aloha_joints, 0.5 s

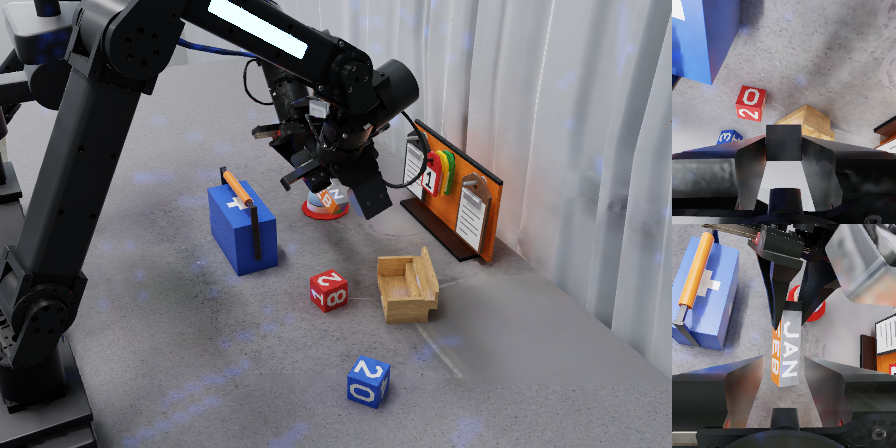R joints 9 116 86 -38 -36 97, 430 -78 165, 17 63 -76, 96 6 26, 35. L joints -21 133 106 -46 35 49, 438 -22 137, 0 -63 -78, 97 20 -16, 24. Camera 23 -833 611, 41 74 -53, 87 -49 0
[-0.369, 2.316, 1.855, -0.796, 0.616, 0.860, 0.29, 0.159, 2.029, 1.500, -0.669, -0.630, 1.687, 0.42]

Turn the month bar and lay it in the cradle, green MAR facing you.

[-0.355, 2.396, 1.992, -0.953, 0.639, 0.518, 0.17, 0.164, 1.989, 1.381, -0.473, -0.637, 1.611, 0.43]
